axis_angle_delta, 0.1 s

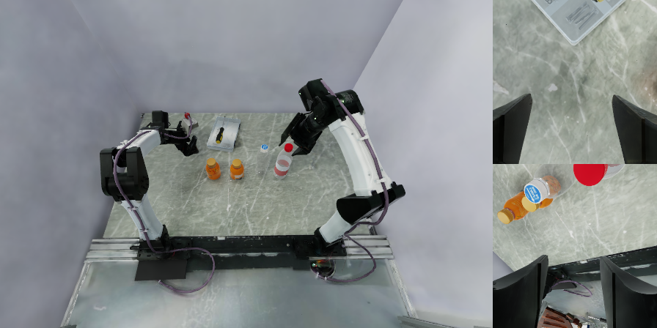R 281 -159 300, 31 17 -94, -52 -79 -32, 49. L 454 237 86, 44 -62 -65, -80 -59 1, 79. Camera -124 8 855, 52 -3 -85, -2 -100 2

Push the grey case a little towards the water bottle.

done
